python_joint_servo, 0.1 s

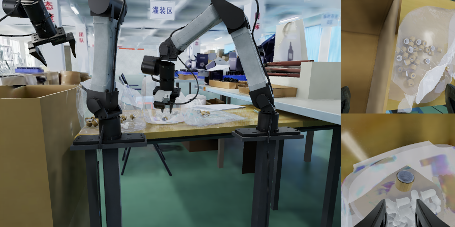R joints 56 111 78 -49 15 -105, 255 46 53, 30 -3 -95, 33 94 7, 31. L joints 63 82 88 -88 35 46, 201 430 256, 56 -17 -81, 16 -94 30, 97. Camera -692 178 220, 97 -15 -19, -15 -99 0
right.servo_j([0.971, 1.944, 1.366, -0.848, 0.269, -1.840])
right.gripper.move(0.031)
left.servo_j([1.099, 1.435, 1.527, -1.529, 0.609, 0.795])
left.gripper.move(0.097)

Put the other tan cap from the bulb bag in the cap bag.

right.servo_j([0.970, 1.965, 1.363, -0.820, 0.262, -1.842])
right.gripper.move(0.030)
left.gripper.move(0.098)
